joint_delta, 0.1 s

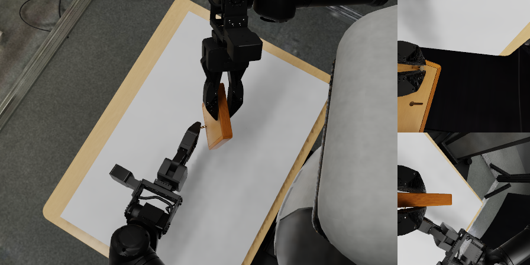R joints -8 -44 26 -116 6 -4 90, 251 -92 295, -34 59 -73, 77 62 15, 21. L joints -8 15 -19 -71 70 66 -27, 297 -65 167, 9 -97 -23, 10 -22 97, 6. Camera 203 89 1025, 10 -16 -98, -86 -50 0

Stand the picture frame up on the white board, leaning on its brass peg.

R433500550512479554530479 L480500480551530509483494
